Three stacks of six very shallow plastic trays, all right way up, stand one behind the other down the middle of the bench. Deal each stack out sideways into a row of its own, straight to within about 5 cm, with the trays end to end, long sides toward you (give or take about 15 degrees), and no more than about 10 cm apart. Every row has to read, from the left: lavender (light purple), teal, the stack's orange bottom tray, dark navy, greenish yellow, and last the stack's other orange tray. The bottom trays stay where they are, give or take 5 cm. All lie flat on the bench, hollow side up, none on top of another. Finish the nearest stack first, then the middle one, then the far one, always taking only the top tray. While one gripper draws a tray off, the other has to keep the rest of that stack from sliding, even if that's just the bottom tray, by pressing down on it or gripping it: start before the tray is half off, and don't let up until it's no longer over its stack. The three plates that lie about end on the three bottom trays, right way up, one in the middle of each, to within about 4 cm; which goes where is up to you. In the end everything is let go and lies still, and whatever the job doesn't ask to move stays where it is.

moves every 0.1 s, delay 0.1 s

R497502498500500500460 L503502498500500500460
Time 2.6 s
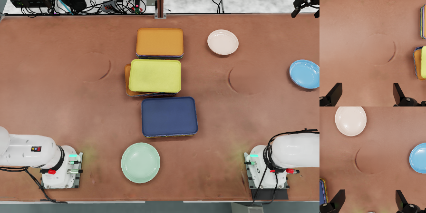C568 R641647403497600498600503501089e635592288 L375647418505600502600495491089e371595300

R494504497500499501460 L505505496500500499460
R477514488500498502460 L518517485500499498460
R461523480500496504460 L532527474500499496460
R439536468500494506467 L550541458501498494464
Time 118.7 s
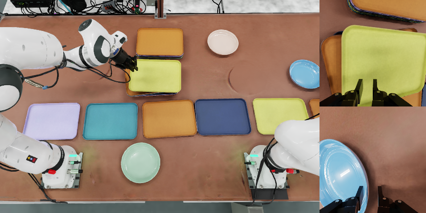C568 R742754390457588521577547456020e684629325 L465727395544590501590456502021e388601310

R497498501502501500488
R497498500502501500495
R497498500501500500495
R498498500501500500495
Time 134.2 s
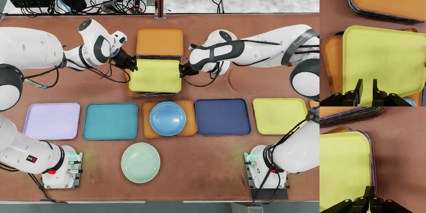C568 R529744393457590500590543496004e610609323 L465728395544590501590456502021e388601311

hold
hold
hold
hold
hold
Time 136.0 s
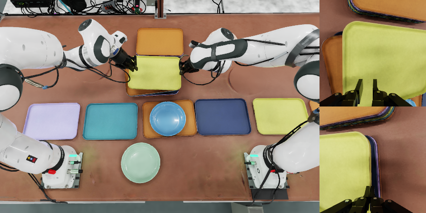C568 R528738395456590503590544498004e612607320 L465728395544590501590456502021e388601311

R533497498497498499496
R544498500497497499496
R548497501498496500496 L500504500
R547495500498496501496 L500507500
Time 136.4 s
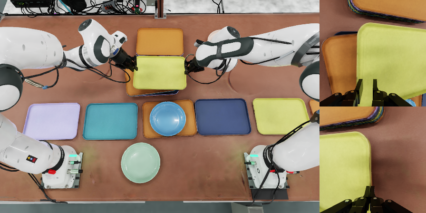C568 R540738396458591502591543500004e615604319 L465728395544590501590456502021e388601311

R532494497498497501496 L500518500
R518493495497498502496 L500527500
R505493494497499502496 L500537500
R498494493498499502496 L500542499
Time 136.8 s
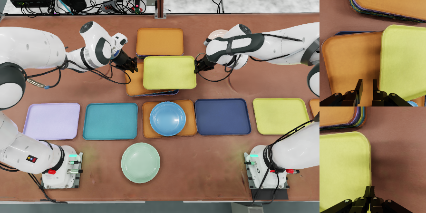C568 R549738397458591501591542501004e619603318 L465732395543590501590457502021e389602313

R496495494498499502496 L500538500
R495495495498499502496 L501531500
R495495496498499502496 L502519501
R495494496498500502496 L503508503
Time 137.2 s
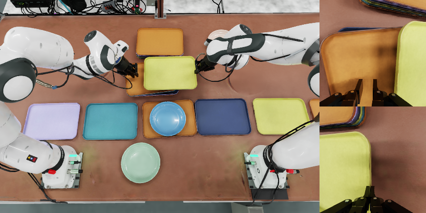C568 R550738396458591501591542502004e619603317 L464745394543590500590457502021e391607320

R495494497 L504502504
R496495498 L504499504
R497498500 L504499504
R498500500 L503501503
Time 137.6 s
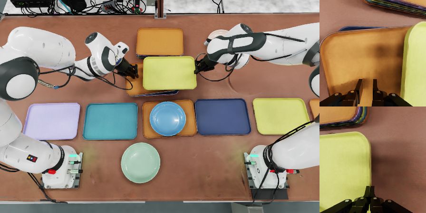C568 R549736395457590499590543501004e619602316 L464746394543590500590457502021e392608321

L503502503
L503502503
R500501502 L503503503
R500501502 L504502503
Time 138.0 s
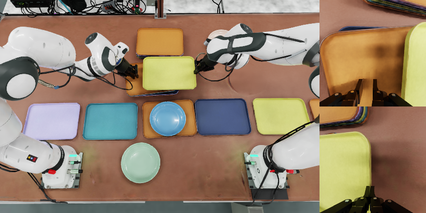C568 R548736395457590499590543501004e619602316 L464747394543590500590457502021e392608321

L504502503
L504503503
L503503503
L503504503
L503505503
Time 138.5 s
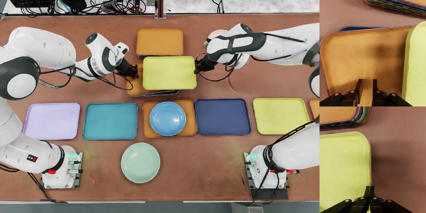C568 R549736395457590500590543501004e619602316 L464747394543590501590457502021e392608321

L503506503
L503507503
L503508503
L503508502
L503509502
L503509502
L502510502
L502510502
L502510502
L502510502
L502510502
L502510502
L502510502
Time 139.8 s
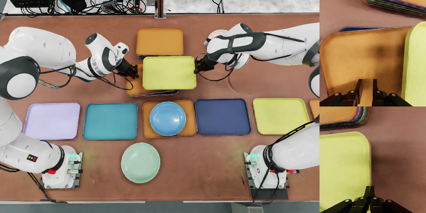C568 R548736396457590499590543501004e619602316 L464747394543590501590457502021e392608321

L502510502
L502510502
L502510502
L502510502
R504500500 L502510502
R508500500 L502510502
R527500500 L502510502
R546500500 L502510502
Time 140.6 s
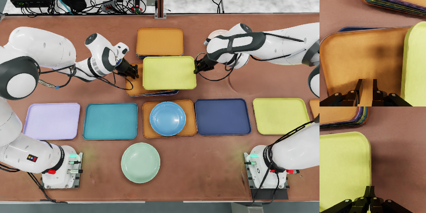C568 R549737396457590499590543502004e620602317 L464747394543590501590457502021e392608321

R572500499 L502510502
R591497496 L502510502
R602493492 L502510502
R604489489 L502510502
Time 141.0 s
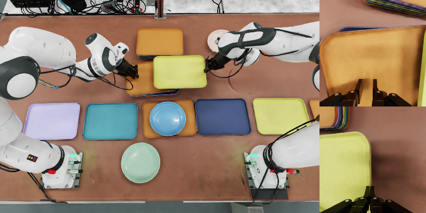C568 R571740400457590499590543502004e625601316 L464747394543590501590457502021e392608321

R602487486 L502510502
R599488485 L502510502
R597489485 L502510502
R597491485 L502510502
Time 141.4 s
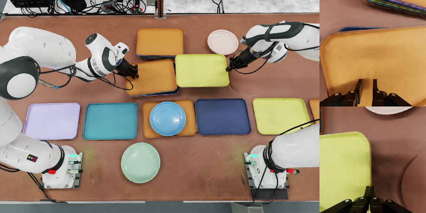C568 R603738401456590500590544501004e633599313 L464747394543590501590457502021e392608321

R597493485 L502510502
R597493486 L502510502
R596493489 L502509502
R595493493 L502509502
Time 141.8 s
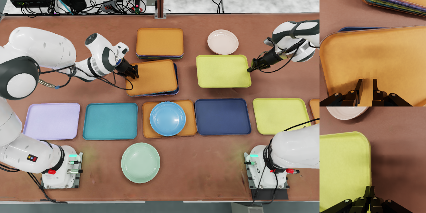C568 R629738399456590500590544501004e639599312 L464747394543590501590457502021e392608321

R595501496 L502501502
R595512498 L503493502
R595529499 L503474502
R595542500497498500496 L502455502
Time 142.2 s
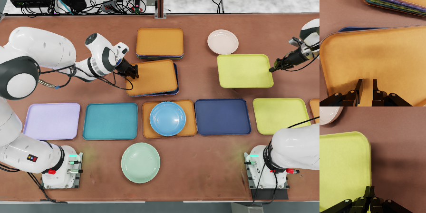C568 R663738397457590503590543501004e649602315 L464746395544590501590456502021e391607320

R585547501497498501496 L501449499
R575547502497498501496 L498448496
R551536502497498501496 L495462493
R532523502497499500496 L493477491499500503500
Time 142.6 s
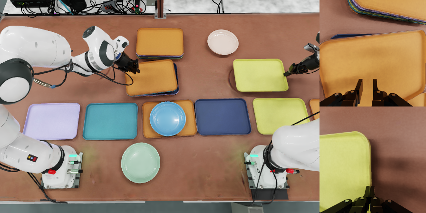C568 R685749397456590502590544501004e658610324 L467735397546589502589454501021e390605317

R514512501497499500496 L492490490498500504500
R504505499 L492496489498501504500
R501503497 L492496490498501503500
R500504495 L492496491498501503500
